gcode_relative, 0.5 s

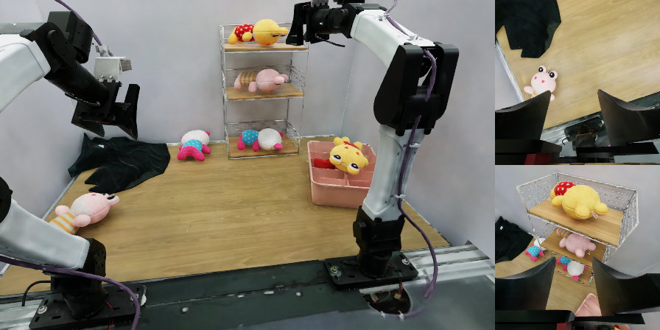R 485 -240 463, 92 39 -8, 40 -91 11, 62. L 251 252 289, 66 -23 -72, -32 -95 0, 82. Camera -367 36 533, 86 -13 -50, -15 -99 0

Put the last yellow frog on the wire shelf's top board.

T1 G91 G1 X-9.1 Y-0.8 Z0.2 A0.1 B-0.2 C0.1 S62.9
T2 G91 G1 X0.0 Y0.0 Z0.0 A0.0 B0.0 C0.0 S81.5
